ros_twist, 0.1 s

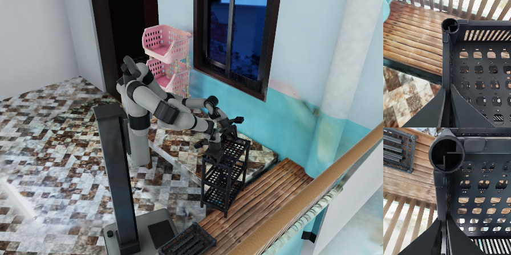R 313 -285 389, 8 -11 -99, 79 61 0, 5. L 504 -133 381, 39 -51 -76, -79 -62 1, 5. Camera -291 -1429 1482, 31 76 -56, 93 -38 0

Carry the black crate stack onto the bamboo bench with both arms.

right_twist: {linear: {x: -0.018, y: -0.047, z: 0.000}, angular: {x: 0.01, y: 0.01, z: -0.09}}
right_gripper: {position: 0.000}
left_twist: {linear: {x: -0.006, y: -0.059, z: 0.003}, angular: {x: -0.05, y: 0.02, z: -0.08}}
left_gripper: {position: 0.001}
